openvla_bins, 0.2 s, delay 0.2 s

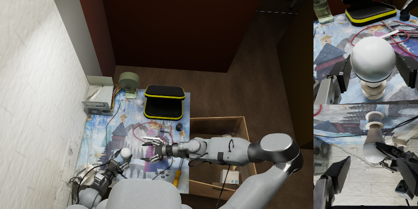R -73 237 1202, -87 14 46, -11 88 -46, 70. L -155 248 1237, 44 -52 73, 87 44 -22, 57. Camera 1295, 2 -47 -88

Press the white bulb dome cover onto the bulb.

128 128 128 128 128 128 183 128 128 129 128 128 128 198
